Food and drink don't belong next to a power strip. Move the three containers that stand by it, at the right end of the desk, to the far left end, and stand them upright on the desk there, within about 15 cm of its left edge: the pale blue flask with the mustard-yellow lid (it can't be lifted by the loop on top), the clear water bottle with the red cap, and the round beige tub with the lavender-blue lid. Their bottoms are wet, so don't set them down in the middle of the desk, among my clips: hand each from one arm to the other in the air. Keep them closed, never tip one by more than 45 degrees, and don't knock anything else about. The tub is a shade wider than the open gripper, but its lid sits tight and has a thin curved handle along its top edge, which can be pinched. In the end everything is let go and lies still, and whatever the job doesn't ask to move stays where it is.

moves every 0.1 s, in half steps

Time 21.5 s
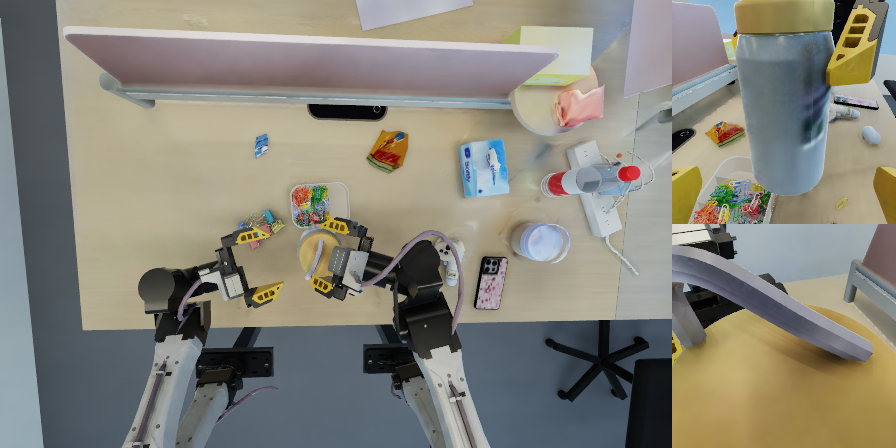C597 R496633223408533523526504597083 L478641214597503525525501403094

L557510517
L573516522494496500500
L553518525488490501500
L542508530492488500500
L538502532496488500500
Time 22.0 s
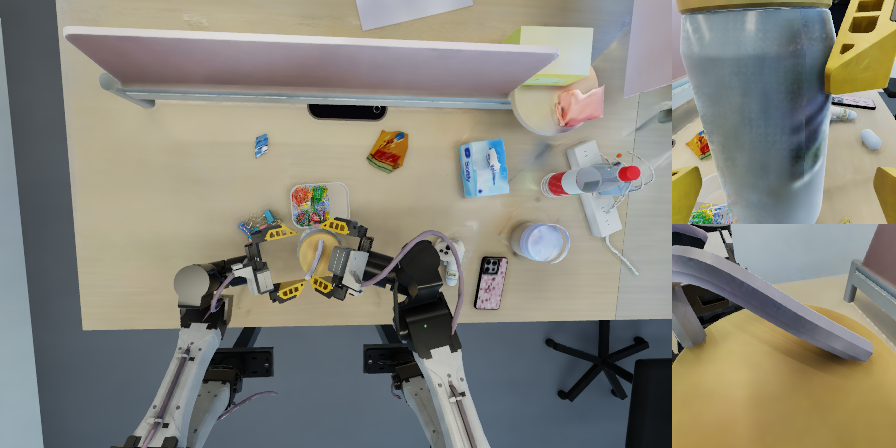C597 R496633223408533523526504597083 L491644215598504521521500402094

L538496530498490498500
L532490532500488498500
L526484531500490498500
L521484527500492498500
L521484525502494498500
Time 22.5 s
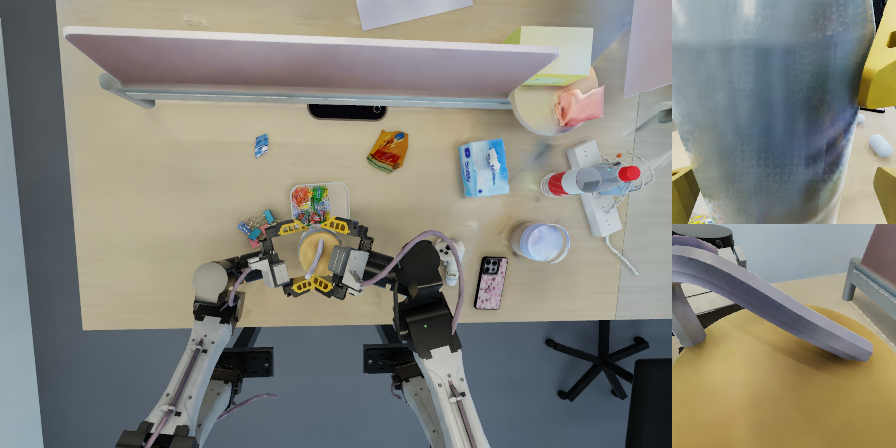C597 R496633223409534524526504596083 L496646218597504524524499403094

L521484521504494498500
L521482521504494498500
L521482519
L517482517
L511482515
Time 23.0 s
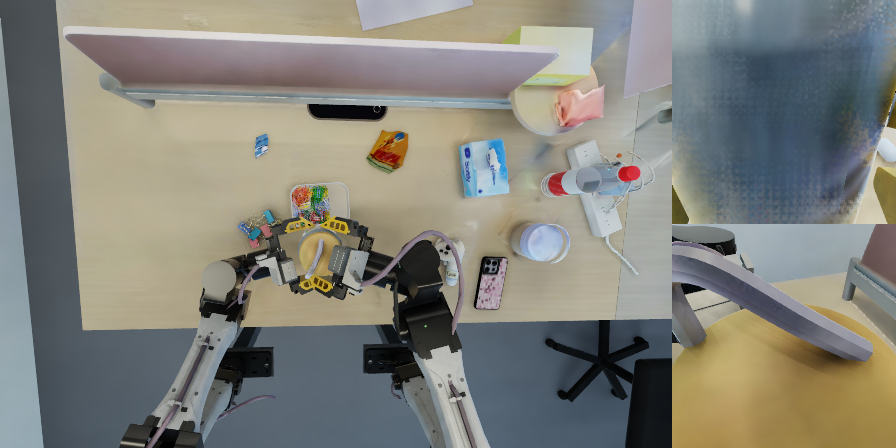C597 R496633223409534524526504596083 L499646219597505525525499403094

L507482514
L507482514
L507482514
L503486512
L499492510
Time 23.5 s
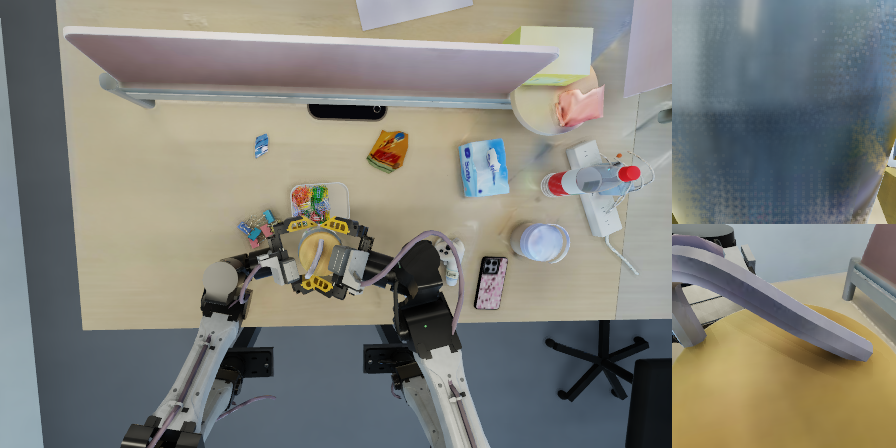C597 R496633223409534524526504596083 L500644219597503525525500403094

L498496506
L498498504
hold
hold
hold
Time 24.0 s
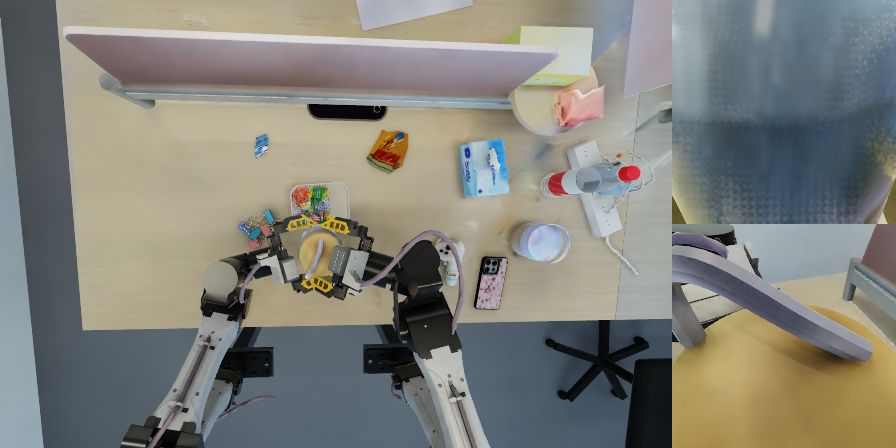C597 R496633223409534524526504596083 L500644220597503526526500403094

L500498500500500500474
L500498500500500500474
L500500500500500500486
L500498500500502500486
L500500498500502500486
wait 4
R500500500500500500514
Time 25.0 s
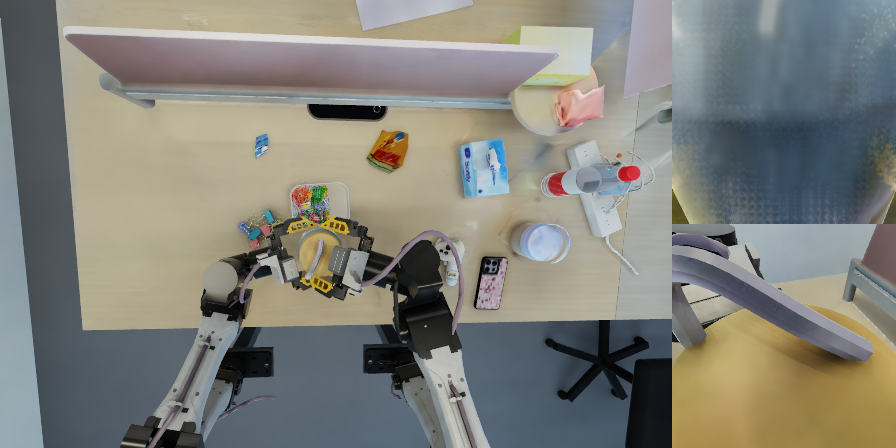C597 R496633223409533523526503597084 L500644220596503526526500404083

R500500500500500500512
R500502500500502500509
R502520500494504496500 L500488500
R504532502490504497500 L500486498
R504532502490504497500 L500486498
R532524494490506497500 L496486500
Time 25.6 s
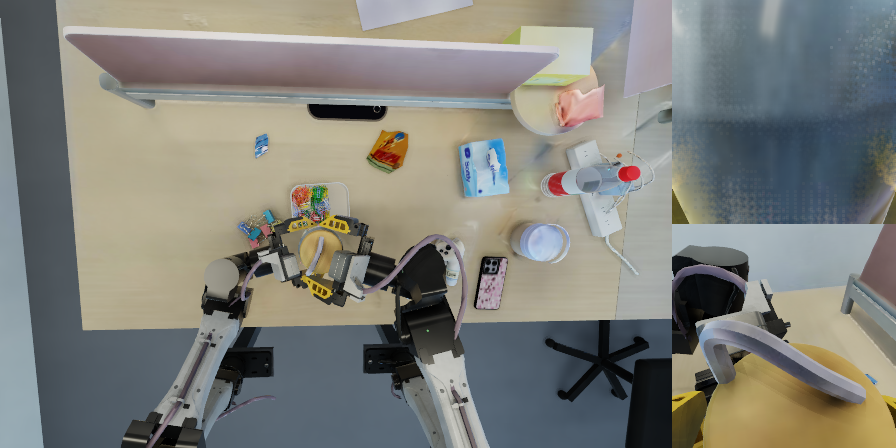C597 R495629223408531523524500597093 L500646221596504526526497404083

R559516489490506497500 L494486500504498500490
R559506487496504496500 L496488498
R568492490504508500500 L468490508504488500490
R574490490508514502500 L439494517504476500490
R588494489504520504500 L417498522504468500490
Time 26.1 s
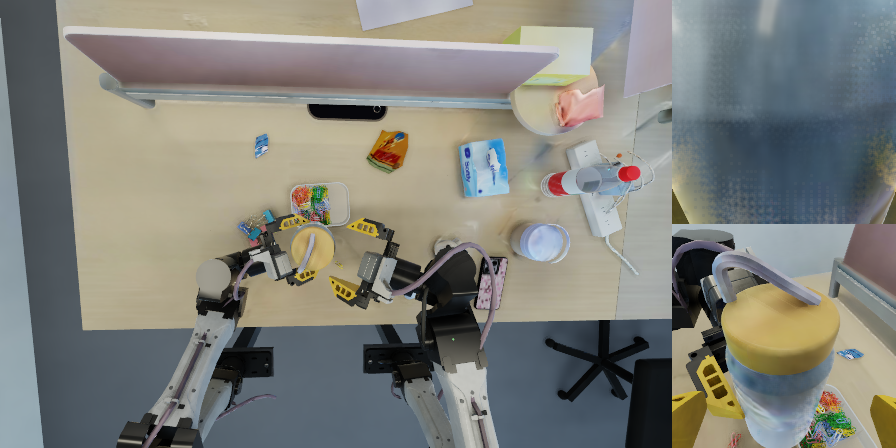C597 R509630222411533531533502594093 L495645223595504532532499405083

R559500489500512502500 L439500511502476500490
R558508497500518502500 L442504509500474500490
R568518502500528504500 L433506512500470500490
R564518505498528504500 L440504509500474500490
R568518506494532504500 L431504516500470500490
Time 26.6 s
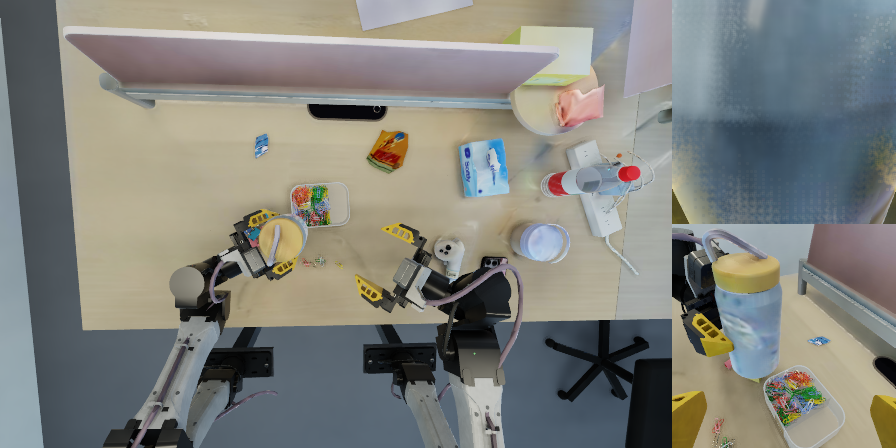C597 R521630222416530545547500588093 L483646227588503547547500412083

R577522512494538504500 L427506516500468500490
R567522510492534502500 L438506509500474500490
R571524512492538502500 L435506511498470498490
R579524514494542504500 L429506514500468498490
R571524512494536504500 L438506509498472498490
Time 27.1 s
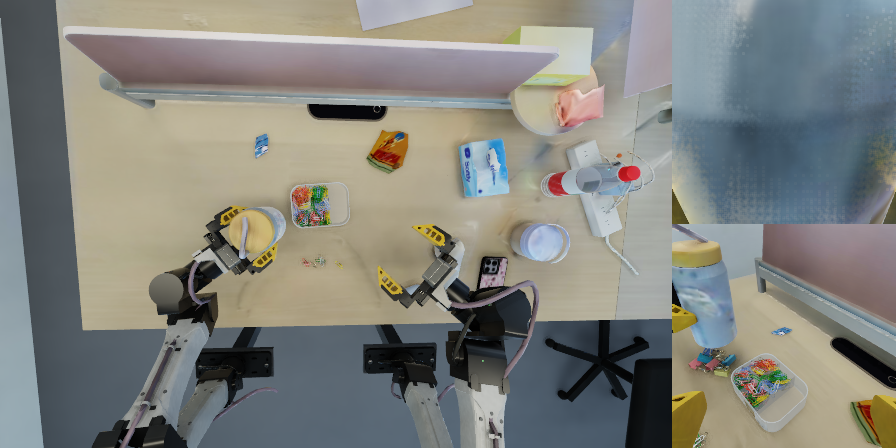C597 R535631225427528563565499576093 L470647231579503562562501421083

R575526512492538504500 L433508514498470498490
R581526514494542504500 L427512514496468498490
R571524510494538504500 L439512511496472500490
R575524512494540504492 L433516514496470498490
R585526514494544504492 L427518514496468498490
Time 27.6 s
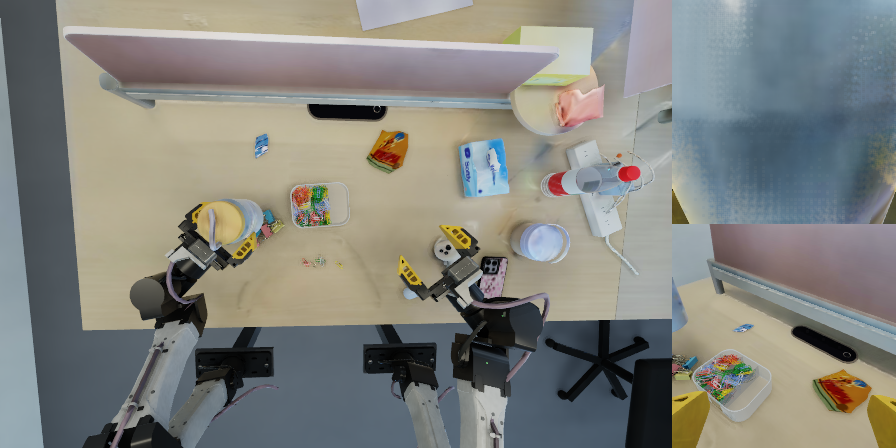C597 R548634227442526577580500560088 L457647235567502574574502433083

R575524510494538504495 L437520511496472498490
R579526510494540504500 L431528514492468498490
R585524512496544504500 L425532516492466496490
R575524508496538504500 L435530513492470496490
R581528508494542504500 L427532518494468496490
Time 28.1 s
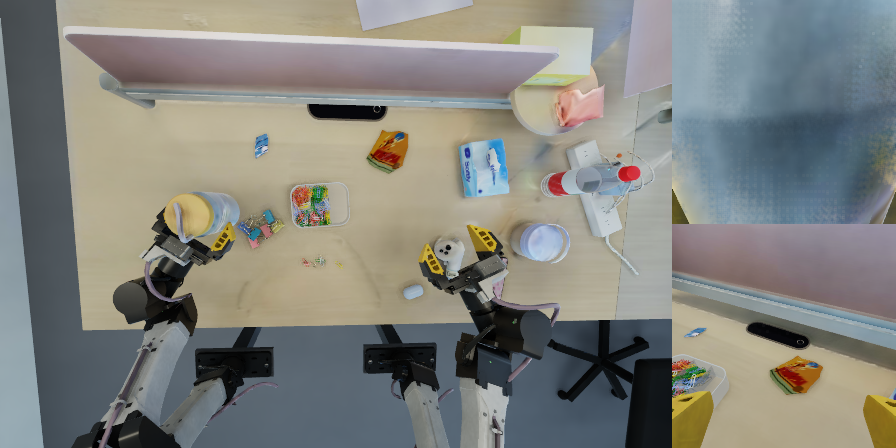C597 R561635230461525588591500541085 L445648238553501585585502447083

R589528509496546504500 L423528520494466498490
R579528510496540504500 L433524516494470498490
R585534510494542506500 L425520520496468498490
R593542511494546506500 L419516524498466498490
R581542508492540506500 L429514524498470498490
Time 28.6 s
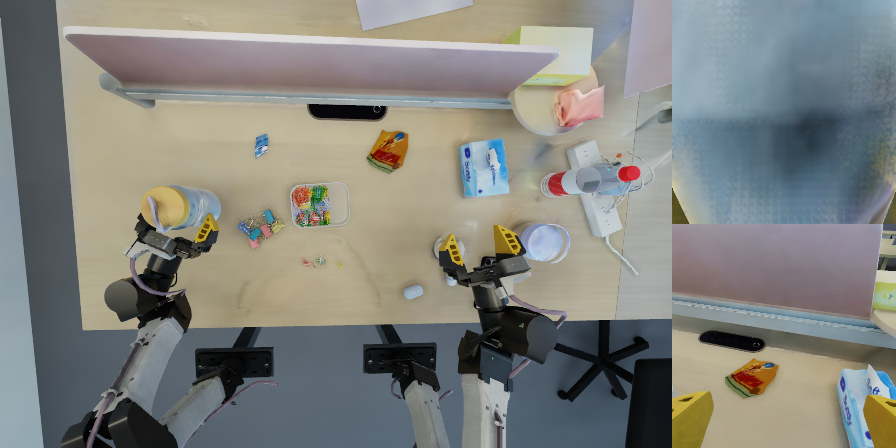C597 R575636232482522596598499519085 L432653241538504593593500462083

R585544508492544508500 L421506526502466500490
R595540507494548506500 L415500529504464500490
R582540506494542506500 L425502526502470500490
R588542503492544506500 L417504526500466500490
R596540505496548506500 L413504527502464500490
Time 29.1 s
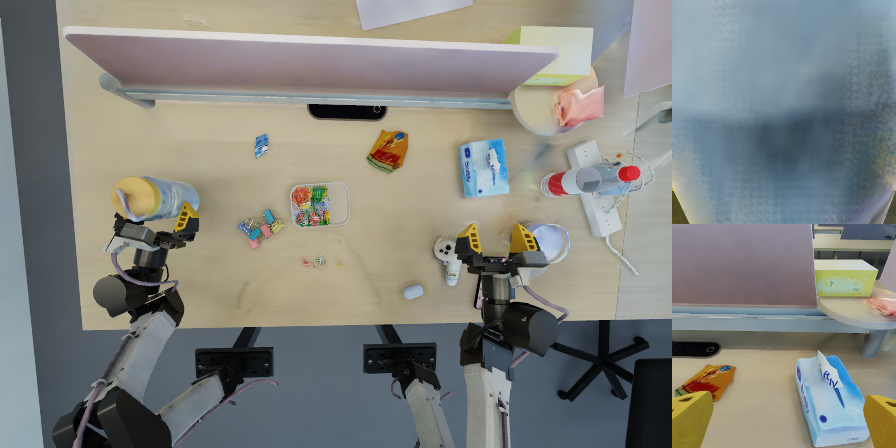C597 R588639235503521598600499497085 L420654246521503598598500479083

R586536501496542506500 L427504522502470500490
R590536501496544506500 L419508522500466498490
R598528503498548504500 L413506525502464500490
R586524503498542504500 L423500522502468500490
R592518505500546502500 L415504521502466500490
